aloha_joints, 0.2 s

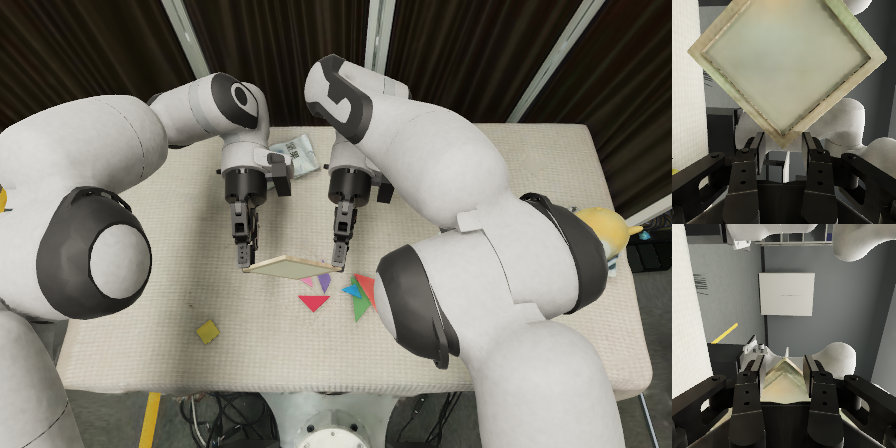R joints 18 54 -5 -73 33 46 66, 404 -19 190, -99 13 -10, -10 0 99, 34. L joints 10 52 -22 -80 -8 48 21, 401 140 189, -99 -8 -11, -11 -2 99, 33. Camera 173 -24 850, 41 2 -91, 2 -100 -1
[0.170, 0.909, -0.377, -1.390, -0.148, 0.845, 0.365, 0.39, 0.314, 0.936, -0.090, -1.266, 0.571, 0.799, 1.157, 0.40]

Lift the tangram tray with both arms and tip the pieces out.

[0.187, 0.804, -0.392, -1.500, -0.135, 1.017, 0.424, 0.00, 0.367, 0.854, -0.100, -1.344, 0.557, 0.967, 1.139, 0.00]
